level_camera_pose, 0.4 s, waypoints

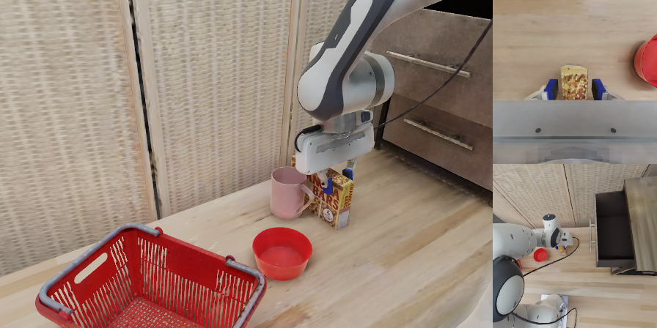R 205 460 702, 14 97 -22, -83 0 -56, 50. Camera 566, 0 51 86, 100 -1 0
R551615426514597478417500444050

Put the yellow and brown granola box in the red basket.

R551615426514597478417500444036
